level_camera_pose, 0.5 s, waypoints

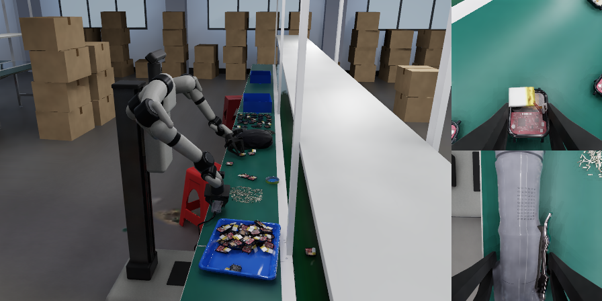R -33 795 1511, 2 93 36, 99 2 -10, 49. L 84 787 2109, 47 56 -69, -83 0 -56, 35. Camera 819, 0 34 94, 100 0 0
R492699628502593536599502490049 L521697777547556431417500444035

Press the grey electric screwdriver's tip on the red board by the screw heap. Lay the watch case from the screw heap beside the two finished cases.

R494700627504593537599500489025 L522700776547554430417500444024
